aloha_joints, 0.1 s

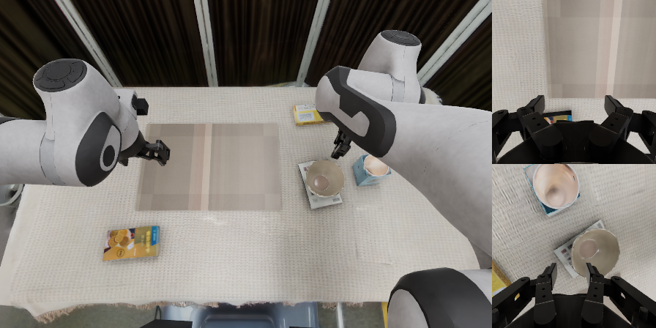R joints 3 26 -5 -105 6 119 57, 586 -254 137, -22 7 -97, -93 29 23, 42. L joints 1 -1 -1 -135 0 134 -48, 495 245 206, -1 0 -100, 5 -100 0, 85. Camera 260 -22 842, 35 2 -94, 5 -100 -1
[0.010, -0.020, -0.023, -2.360, 0.001, 2.332, -0.843, 1.00, 0.050, 0.461, -0.084, -1.835, 0.106, 2.071, 1.000, 0.50]

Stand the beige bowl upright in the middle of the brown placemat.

[0.035, -0.036, 0.003, -2.417, -0.003, 2.374, -0.786, 1.00, 0.048, 0.461, -0.082, -1.835, 0.107, 2.071, 1.000, 0.50]
